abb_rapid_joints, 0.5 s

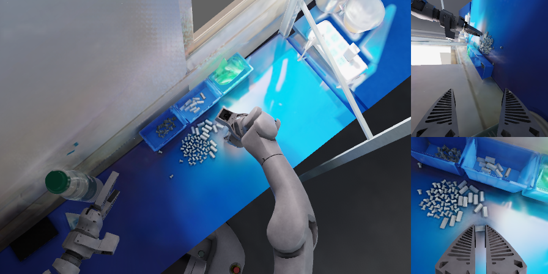R joints 47 -12 -125 -62 64 -35 44, 593 -12 20, 4 24 -97, 99 -14 1, 24. L joints 150 78 -2 -165 43 71 35, 281 255 150, 93 0 -37, -37 2 -93, 119. Camera 271 -54 1393, 20 8 -98, 38 -93 0
T_ROB_R: MoveAbsJ [46.6,-12.0,-125.1,-61.7,64.5,-34.8,44.2], vmax, fine, tool0;
T_ROB_R: g_MoveTo 23.9;
T_ROB_L: MoveAbsJ [149.6,77.9,-2.0,-165.5,43.2,71.4,34.5], vmax, fine, tool0;
T_ROB_L: g_MoveTo 119.2;

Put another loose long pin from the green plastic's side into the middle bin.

T_ROB_R: MoveAbsJ [50.8,-16.3,-122.3,-68.1,69.2,-38.3,40.2], vmax, fine, tool0;
T_ROB_R: g_MoveTo 17.9;
